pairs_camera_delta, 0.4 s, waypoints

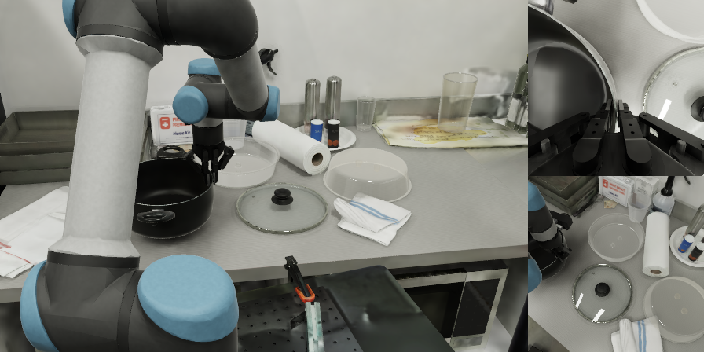R -137 5 1297, 0 88 48, 94 -16 30, 7. Camera 734, 0 -88 -47

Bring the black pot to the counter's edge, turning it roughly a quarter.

position x=+4 y=+3 z=-2 rotation rx=-0.7 ry=-1.8 rz=-0.9 grip=-7
